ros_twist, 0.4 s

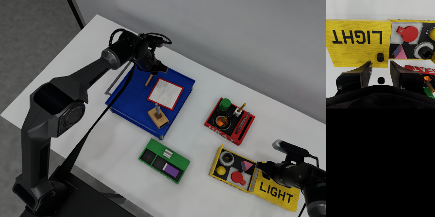R 418 -266 118, 18 2 -98, -13 99 0, 35. L 531 265 165, 33 -2 -94, -13 99 -6, 27. Camera 167 1 835, 34 20 -92, 52 -86 0

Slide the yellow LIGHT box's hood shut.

right_twist: {linear: {x: 0.000, y: 0.002, z: 0.001}, angular: {x: 0.00, y: 0.00, z: 0.01}}
right_gripper: {position: 0.034}
left_twist: {linear: {x: 0.013, y: 0.015, z: -0.028}, angular: {x: 0.08, y: 0.02, z: 0.00}}
left_gripper: {position: 0.027}
